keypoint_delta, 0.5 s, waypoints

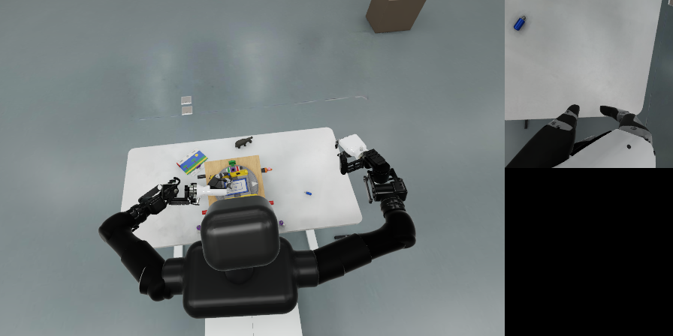R 363 976 628, -25 93 27, -23 -33 92, 26, tips -3 143 198, -3 171 212, -20 118 166, -41 123 160, -62 131 156. L -114 1001 527, 52 13 84, 76 36 -53, 9, tips 14 125 199, 15 156 214, 27 115 170, 49 119 164, 70 124 158. Camera 1151, -1 87 49, 100 1 0

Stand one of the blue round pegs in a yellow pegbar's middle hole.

R500500500501502496498499504t500500500i500499500m500500500 L499501501515508490484493511t500497501i500508501r500500500
